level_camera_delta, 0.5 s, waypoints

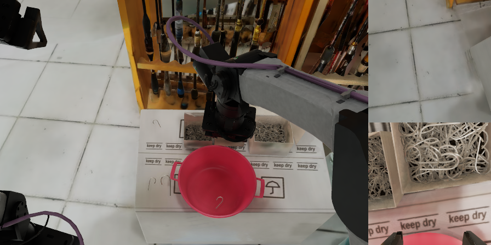R 93 588 384, 4 98 19, 98 -1 -19, 34. L -298 364 447, 11 88 47, 97 2 -25, 90. Camera 676, 0 82 58, 100 0 0

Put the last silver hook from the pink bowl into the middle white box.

R485526387491561510496 L500500500
